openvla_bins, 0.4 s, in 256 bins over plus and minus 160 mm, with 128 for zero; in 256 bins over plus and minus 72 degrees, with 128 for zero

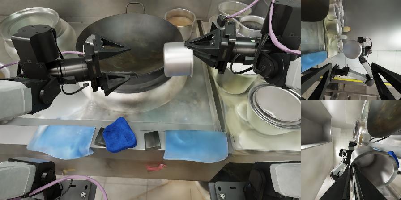R 94 -128 431, -97 -14 20, 9 54 84, 6. L -62 -89 451, 95 -17 25, 9 -62 -78, 89. Camera 667, 0 -62 -79

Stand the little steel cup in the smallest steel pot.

151 133 134 137 136 117 0 104 125 126 132 100 145 255
